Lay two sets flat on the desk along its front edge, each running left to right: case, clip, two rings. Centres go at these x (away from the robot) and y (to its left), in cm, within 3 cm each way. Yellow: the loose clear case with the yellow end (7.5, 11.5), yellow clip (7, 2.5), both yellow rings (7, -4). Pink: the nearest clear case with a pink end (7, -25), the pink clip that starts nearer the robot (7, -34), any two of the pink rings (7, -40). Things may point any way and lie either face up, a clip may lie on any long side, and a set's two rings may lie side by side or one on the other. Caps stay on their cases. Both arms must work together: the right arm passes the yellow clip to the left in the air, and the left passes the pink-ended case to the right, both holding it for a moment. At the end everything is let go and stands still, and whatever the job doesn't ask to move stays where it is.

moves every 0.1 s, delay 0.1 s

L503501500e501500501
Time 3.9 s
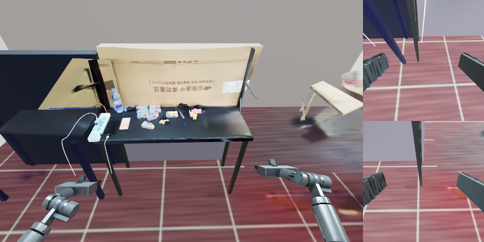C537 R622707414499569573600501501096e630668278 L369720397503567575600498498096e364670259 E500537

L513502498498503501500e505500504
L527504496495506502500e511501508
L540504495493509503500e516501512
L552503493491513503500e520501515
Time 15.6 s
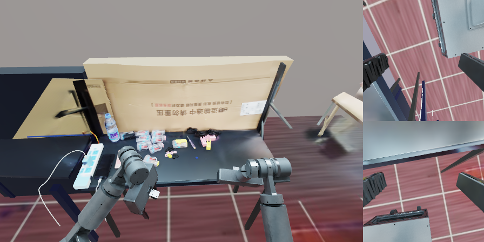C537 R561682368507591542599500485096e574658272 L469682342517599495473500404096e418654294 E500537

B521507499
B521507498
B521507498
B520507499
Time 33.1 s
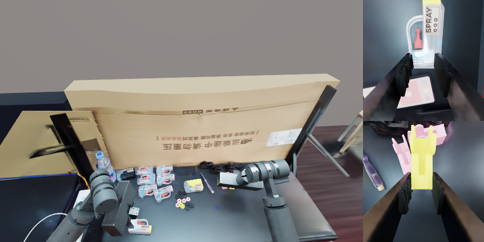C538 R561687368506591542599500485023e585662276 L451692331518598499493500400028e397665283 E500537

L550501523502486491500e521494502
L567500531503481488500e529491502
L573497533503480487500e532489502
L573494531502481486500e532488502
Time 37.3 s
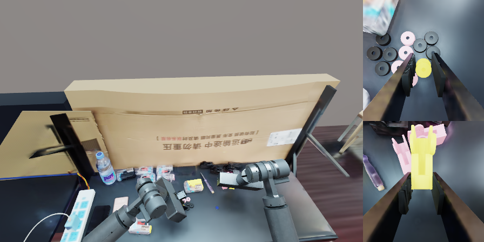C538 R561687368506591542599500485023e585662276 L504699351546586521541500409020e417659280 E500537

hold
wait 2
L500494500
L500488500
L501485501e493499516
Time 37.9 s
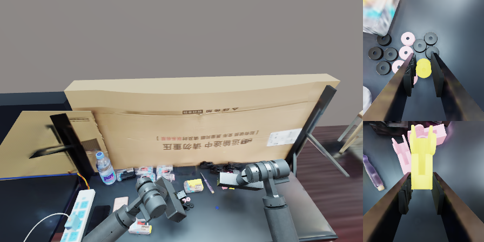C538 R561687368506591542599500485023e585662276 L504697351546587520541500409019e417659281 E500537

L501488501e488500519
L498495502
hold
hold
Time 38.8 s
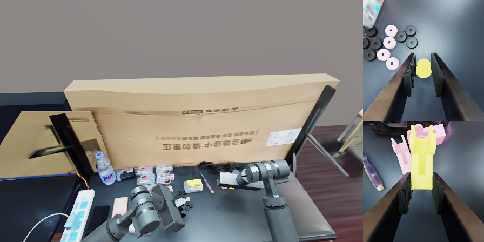C538 R561687368506591542599500486023e585662276 L502695338546586521540500409019e411662277 E500537

L499501494
hold
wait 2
L500503500e499500500
L500509500e497501499
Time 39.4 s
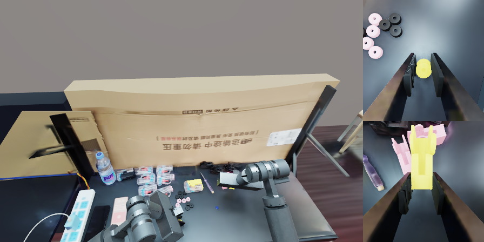C538 R561687368506591542599500485023e585662276 L501696333546586520540500408019e408664273 E500537

L500510499e497501498
L500505499e498501499
hold
hold
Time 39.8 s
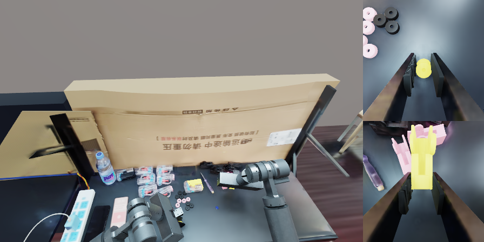C538 R561687368506591542599500485023e585662276 L501698333546586520540500408019e408664273 E500537

hold
hold
L500500500500500500522
L500500500500500500522
L500500500500500500505
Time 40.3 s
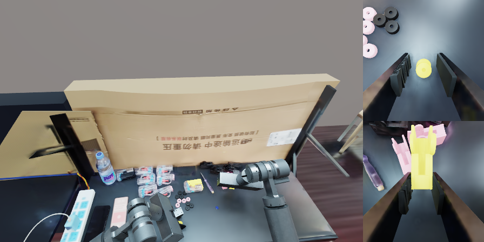C538 R561687368506591542599500485023e585662276 L501698333546586520540500408038e408664273 E500537

hold
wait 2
L500494500
L500488500
L500486500e497499514
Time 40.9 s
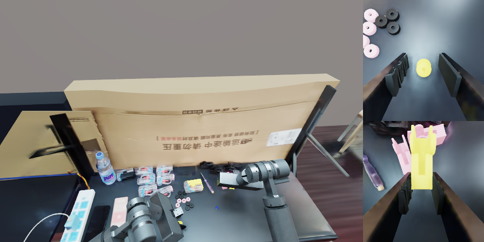C538 R561687368506591542599500485023e585662276 L501697333546587520540500408041e408664273 E500537

L500491501e494499516
L499497502
hold
hold
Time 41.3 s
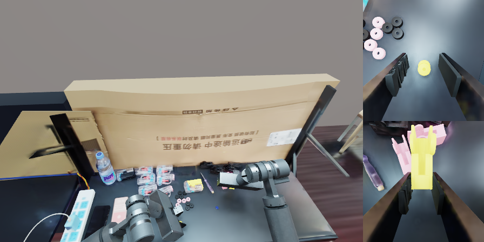C538 R561687368506591542599500485023e585662276 L501694333546586520540500408041e407663278 E500537

hold
L497497504500502501500e501499506
L489486513499507503500e504495519
L480472521498513504500e507490533
L477460524499517503500e508486541
L477455521500520502500e508483542
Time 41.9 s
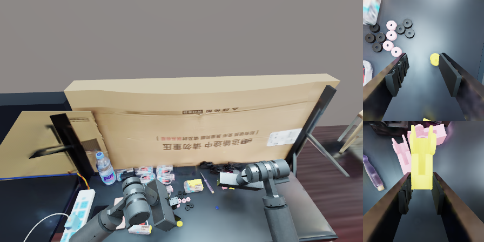C538 R561687368506591542599500485023e585662276 L494686339544589511526499403040e409661286 E500537

L479459516500518501500e508483536
L487472510501512500500e505489523
L497489505501504500500e502496508
L499498502
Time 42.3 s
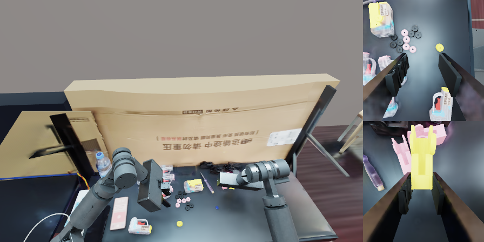C538 R561687368506591542599500486023e585662276 L487672344544590502504500400040e411655299 E500537

L500499500
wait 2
R497500500499498500500e500500502
R489500500499492500500e500499504
R477499500499486500500e500499506
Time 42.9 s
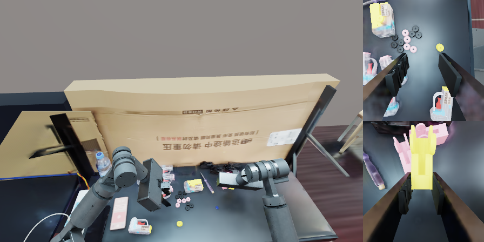C538 R560687368504591541599500489023e585662277 L487672344544590502504500400040e412655299 E500537

R467499498498480500500e500498510
R460499496498474499500e500497513
R455499494498470499500e500497515
R453498491498467499500e500496517
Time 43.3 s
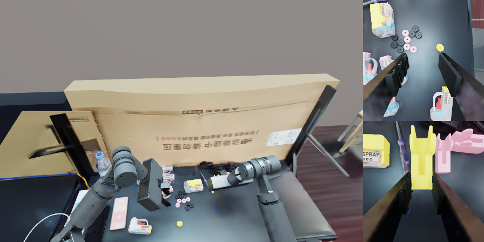C538 R544687367491592537597500524022e585661281 L487672344544590502504500400040e412655299 E500537

R452497487499464500500e501495518
R453497484500463500500e501495518
R456497481500463500500e501494519
R461496479500464500500e500494519
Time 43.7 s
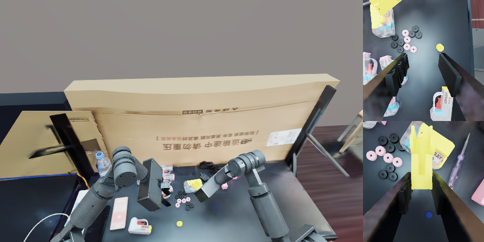C538 R523686360473593526569500572023e585659289 L487672344544590502504500400040e412655299 E500537

R466496479501465501500e501493518
R471496479501468502500e501494517
R477497481501472502500e501494515
R482497483501476502500e501494513
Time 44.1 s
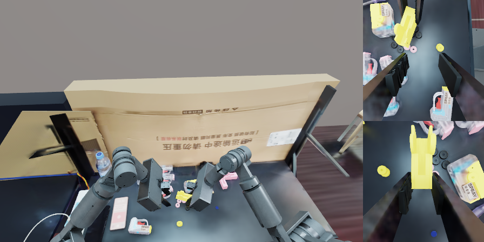C538 R508684351462592509524501597022e586657296 L487672344544590502504500400040e412655299 E500537

R487497486501480502500e500495511
R491497490500485502500e500496509
R495498495500492501500e500497505
R498499499e500499502
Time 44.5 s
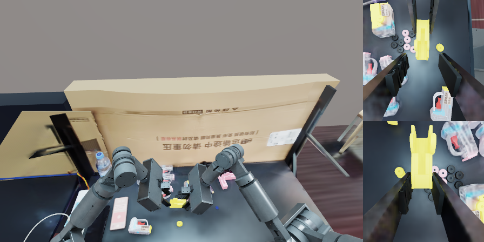C538 R503683345458591499497500600023e586655300 L487672344544590502504500400040e412655299 E500537

hold
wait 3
L505511501e500503495
L514530501e501506485
L515534499e502507483
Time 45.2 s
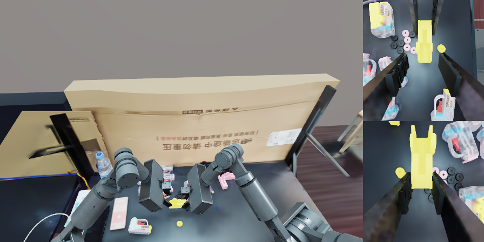C538 R502683345458591498496500600023e586655301 L489675345544590502505500400040e412656298 E500537

L506517498e501503491
L501504499
hold
hold
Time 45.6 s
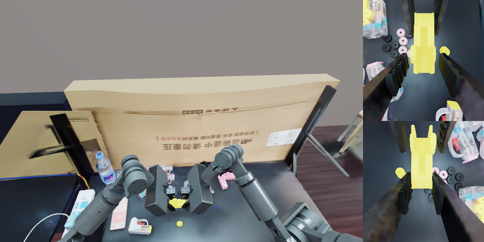C538 R502683345458591498496500600023e586655301 L492682344544590502505500400040e412657294 E500537

hold
L500500500500500500495
L500500500500500500495
L500500500500500500493
L500500499500500500493
L500500499500500500493
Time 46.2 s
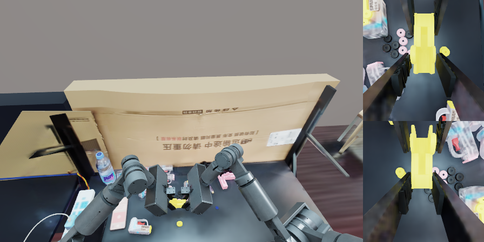C538 R502683345458591498496500600023e586655301 L492682344544590502504500400033e413657294 E500537

L500500500500500500493
L500500500500500500493
L500500500500500500493
L500500500500500500493
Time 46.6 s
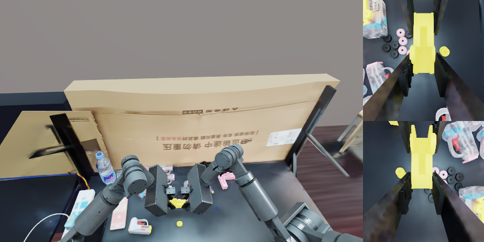C538 R502683345458591498496500600023e586655301 L492682344544590502504500400023e413657294 E500537

L500500500500500500493
L500500500500500500495
L500500500500500500495
L500500500500500500507
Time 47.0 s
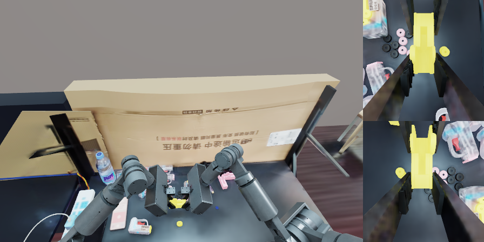C538 R502683345458591498496500600023e586655301 L492682344544590502505500400022e413657294 E500537

hold
hold
hold
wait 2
R500500500500500500514
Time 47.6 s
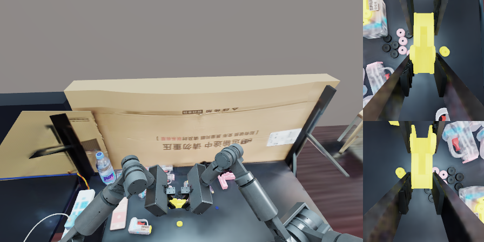C538 R502683345458591498496500600023e586655301 L492682344544590502505500400023e413657294 E500537

R500500500500500500512
hold
hold
hold
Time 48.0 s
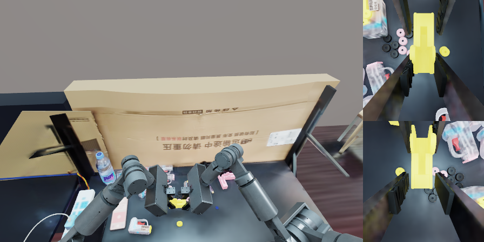C538 R502683345458591498496500600035e586655301 L492682344544590502504500400023e413657294 E500537

hold
R503495500
R505490500
R506487501
R506487501
R505488501
